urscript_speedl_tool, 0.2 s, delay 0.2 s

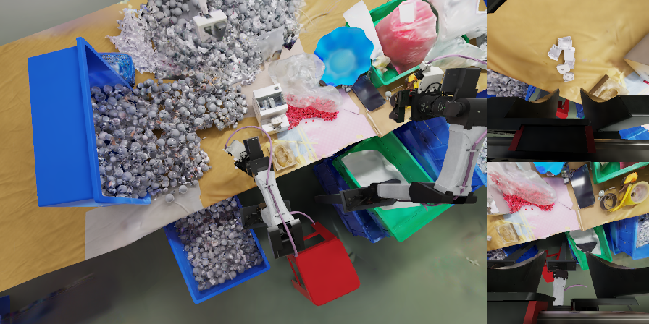R 551 793 302, -8 88 46, 99 0 16, 87. L 41 1038 155, -21 95 24, 57 -7 82, 46. Camera 1117, 0 99 16, 100 0 0

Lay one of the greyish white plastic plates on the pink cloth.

speedl(in_tool([0.000, 0.000, 0.000, 0.00, 0.00, 0.00]), a=5) # right
rq_move(0) # right
speedl(in_tool([-0.011, -0.002, 0.026, 0.00, 0.00, 0.00]), a=5) # left
rq_move(118) # left
